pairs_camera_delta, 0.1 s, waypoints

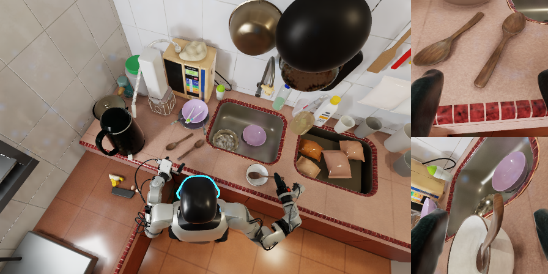R 358 203 1057, -9 -73 68, 53 54 65, 65. L -158 128 1112, 37 -56 74, 91 36 -19, 72. Camera 1120, 2 -47 -88

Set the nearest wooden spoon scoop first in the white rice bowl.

R: position x=+5 y=+24 z=-27 rotation rx=-0.4 ry=+0.4 rz=+0.5 grip=+8 | L: position x=+0 y=+0 z=-1 rotation rx=+0.0 ry=-0.1 rz=-0.1 grip=+1
